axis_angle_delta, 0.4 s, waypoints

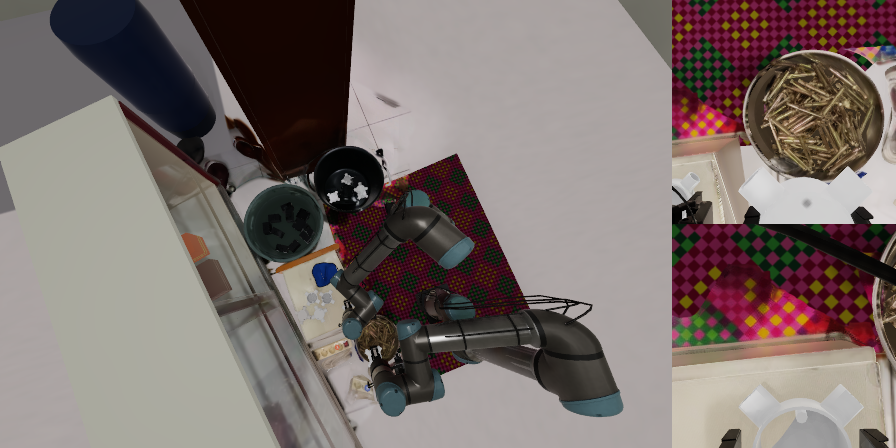R 443 149 221, -5 -6 -100, 1 100 -6, 70. L 400 320 416, -2 -4 -100, 4 100 -4, 52. Camera 450 -31 1459, -6 -21 -98, -95 30 -1

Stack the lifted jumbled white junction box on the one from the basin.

right position: 0.5 -0.6 5.2; rotation: 0.34 -0.94 0.01 0.6; gripper: 7.6
left position: 0.0 0.0 -0.1; rotation: 0.66 0.56 -0.50 0.4; gripper: 1.1
